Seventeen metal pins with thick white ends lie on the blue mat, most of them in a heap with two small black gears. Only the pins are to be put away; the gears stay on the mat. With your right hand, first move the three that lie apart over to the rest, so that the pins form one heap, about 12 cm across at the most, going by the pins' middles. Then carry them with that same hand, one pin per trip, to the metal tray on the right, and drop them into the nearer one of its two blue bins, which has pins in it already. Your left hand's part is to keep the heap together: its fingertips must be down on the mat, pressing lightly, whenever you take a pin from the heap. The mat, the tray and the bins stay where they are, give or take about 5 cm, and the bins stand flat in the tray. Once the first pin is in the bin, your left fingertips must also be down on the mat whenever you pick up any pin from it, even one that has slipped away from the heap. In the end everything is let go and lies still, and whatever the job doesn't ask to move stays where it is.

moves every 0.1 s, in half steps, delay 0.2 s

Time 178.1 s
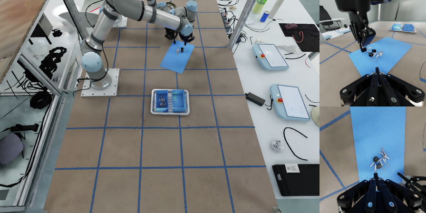C562 R554740523499600500410499544002 L534746534537555425410500456000

R502484502 L500504502
R504488503 L500504502
R504490503 L500504502
R504492503 L500504502
R502494502 L500504502
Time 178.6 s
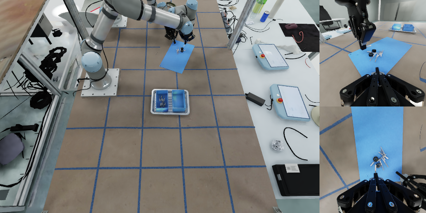C562 R554738523499600500410499544002 L534746534537555425410500456000

R502494502 L500504502
R502496502 L498504502
R502496502 L500504502
L500504502
L500504502
R502496488 L500504502
R509494453 L500504502
R515490399500498500498 L498504502
R521486331500496500498 L498504502
R519480266500492500498 L500504502
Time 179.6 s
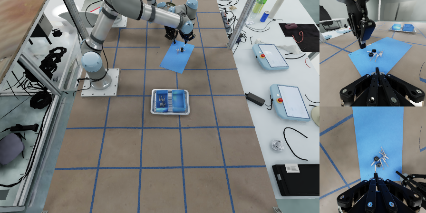C562 R554736522500600500410500544002 L534746534537555425410500456000

R513484299500494500498 L500504502
R500482258500492500498 L500504502
R480480222500490500498 L500504502
R479486270500492500498 L500504502
R456484232500490500498 L500504502
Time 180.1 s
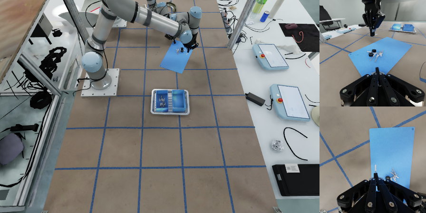C562 R557734493500600500409500541002 L534746534537555425410500456000

R461490302500492500498 L498504502
R434490264500492500498 L498504502
R402490234500490500498 L498504502
R414492283500492500498 L500504502
R385494263500490500498 L500504502
